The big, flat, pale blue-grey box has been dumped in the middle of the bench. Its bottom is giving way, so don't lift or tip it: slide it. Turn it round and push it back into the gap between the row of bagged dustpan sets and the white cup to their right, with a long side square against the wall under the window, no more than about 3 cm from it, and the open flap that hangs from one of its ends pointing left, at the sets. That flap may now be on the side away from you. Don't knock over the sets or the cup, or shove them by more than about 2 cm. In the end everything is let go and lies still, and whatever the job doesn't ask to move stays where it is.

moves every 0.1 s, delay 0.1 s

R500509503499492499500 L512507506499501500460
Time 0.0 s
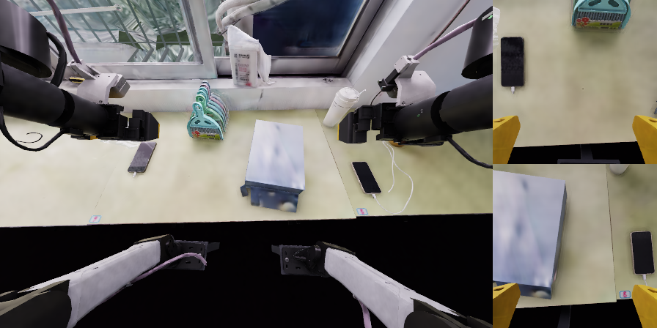C561 R571561300504587549600498495094 L433565304502589545600499497094

R499518507498485499500 L524513512499502500460
R498518508499484499500 L522512512499500500460
R497519509499481499500 L523514514498498499460
R496520510499478499500 L525516517499497500460
R496517509500481500500 L521514514499497500476
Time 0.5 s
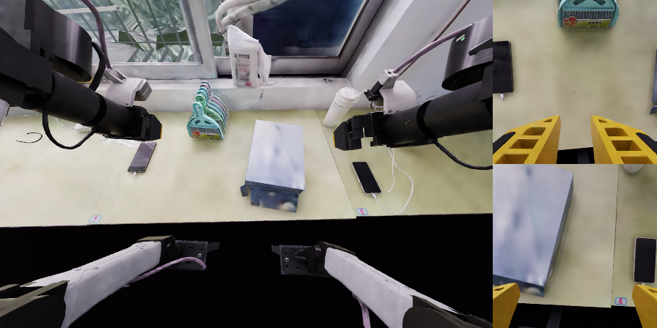C561 R571567301499589546599496510094 L442569308504590544600500492015

R496520509499479500500 L521515513498497500494
R496521509500477500500 L524516516499497500500
R496517509500480500500 L521514514
R496519509500478500500 L522517513498497500500
R496520510501477500500 L524517516498497500500
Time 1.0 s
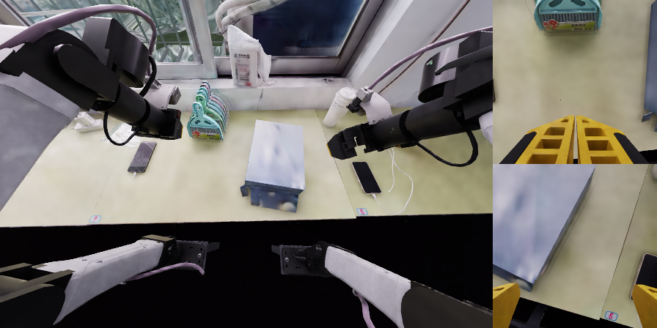C561 R571576304489591541594496533094 L453576313504591541599500490000

R496518508501480501500 L521514514
R496520508500479501500 L522518514498498500500
R496521508500477500500 L525518516
R496517508501480501500 L522515513
R496520507500479501500 L522519513498498500500
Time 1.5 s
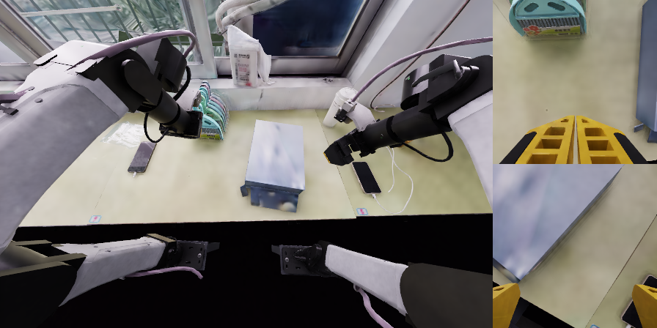C561 R570584306481592534583497555094 L463582319504592540599501487000

R497521508501478500500 L524520515498498500500
R497518507501481501500 L521517513
R497521507501480501500 L523518514499499500500
R497522507501478501500 L525517517500499500500
R497519506501481501500 L522515514
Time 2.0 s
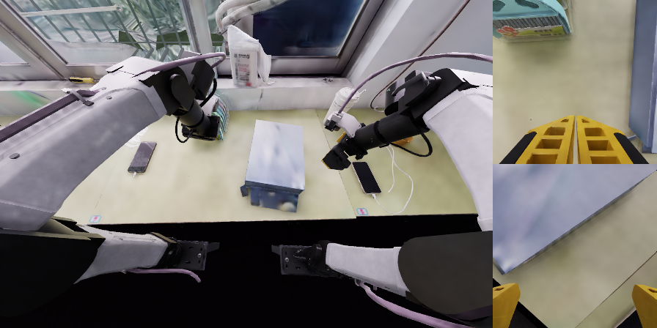C561 R570592309475593526568498574094 L473591323504593536599501486000

R497521506500479501500 L523517515500499500500
R497522507500478501500 L525515518501499499500
R497518506501481501500 L522511516
R497518506501481501500 L522513517
R497516506502481501500 L522509519503499498500
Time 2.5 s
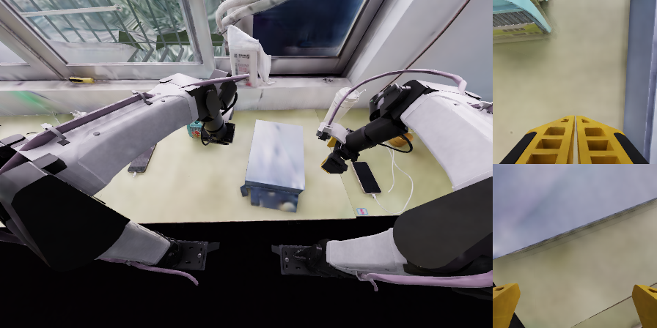C561 R570601310470594516549501587094 L481602326503595531599502483000

R497518507501481501500 L523508519503499498500
R497512506502486501500 L517504514503499498500
R497509506503487501500 L514502514503499498500
R497507506503488500500 L513500514504499498500
R497509506501489501500 L513502513503499498500
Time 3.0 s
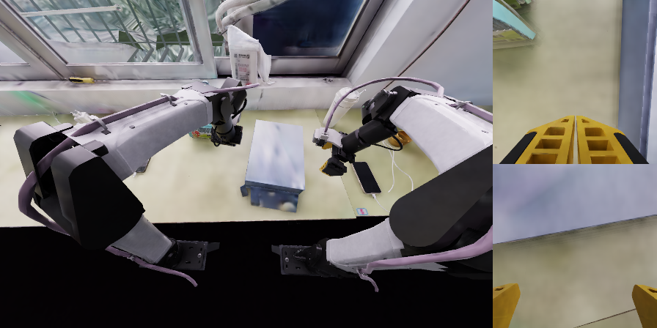C561 R570607310468594509533502594094 L487608329504595531598502482000

R497509506501490501500 L513502512503499498500
R498506506502492500500 L512500511503499498500
R498504506502492500500 L512500511503499498500
R498504506502492500500 L511500511503499499500
R498505506502493500500 L511500511503499499500
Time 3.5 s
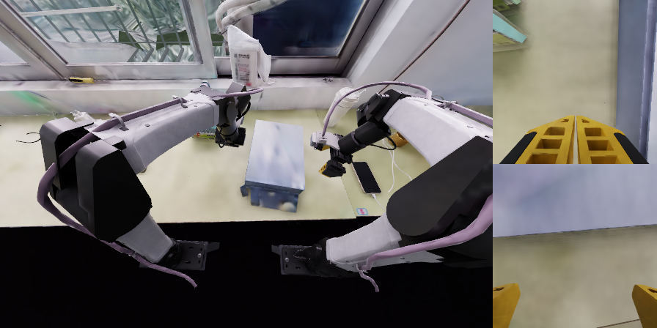C561 R570610310466594505524503597094 L489611330504595530598502481000

R499503507502494500500 L510498511503498498500
R499501507502495500500 L509495511503498498500
R499501507502496500500 L508492511504498498500
R499499507503497499500 L508491511504498498500
R499497507503498499500 L507492510504499498500
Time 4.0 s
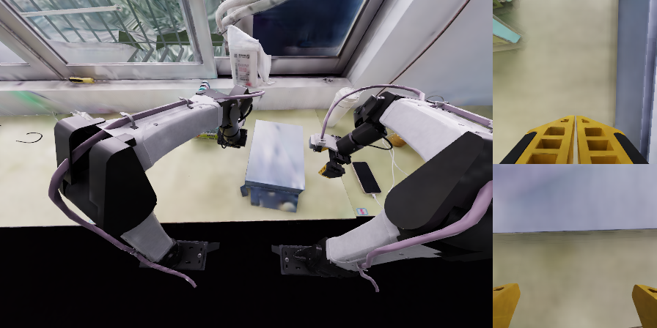C561 R570612310466594503519504598094 L490613331504596529598502481000

R499497507503498500500 L507492510504499498500
R499497507503498500500 L506492509503499498500
R499497506 L505494507503499499500
R499498505 L503496504
R499499503 L501499502
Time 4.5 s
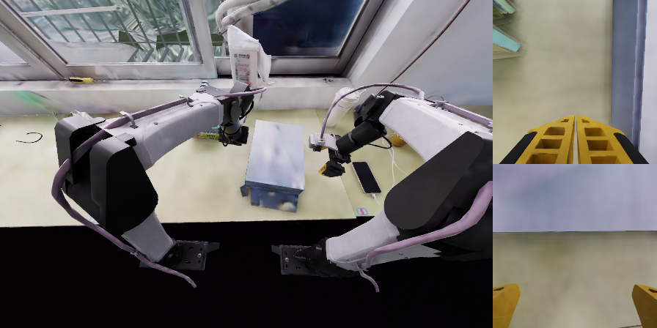C561 R570612311467594504518502598094 L492611333505595532598501482000

R499499502
R499499502
hold
hold
hold
